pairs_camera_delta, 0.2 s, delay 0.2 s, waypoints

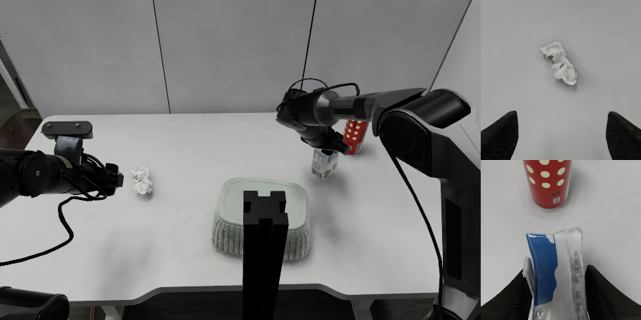R 210 -38 822, 50 25 83, 68 49 -55, 36. L -262 33 648, 10 9 99, 99 10 -10, 65. Camera 657, 0 -72 -70

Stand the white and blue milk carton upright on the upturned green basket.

R: position x=-74 y=-16 z=-153 rotation rx=+1.5 ry=-20.4 rz=-19.1 grip=-5 | L: position x=+0 y=+1 z=+0 rotation rx=+0.2 ry=-0.1 rz=+0.0 grip=-1
